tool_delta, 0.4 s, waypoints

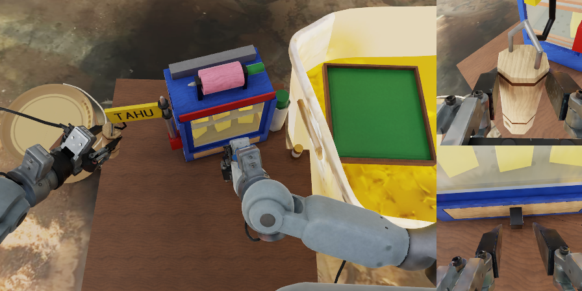R 35 903 366, -19 75 64, 96 0 28, 33. L -239 783 371, 44 54 71, 76 20 -62, 40. Camera 969, 0 92 40, 100 0 0

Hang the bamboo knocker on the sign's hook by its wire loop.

R500500500500500500501 L502513511496509490460
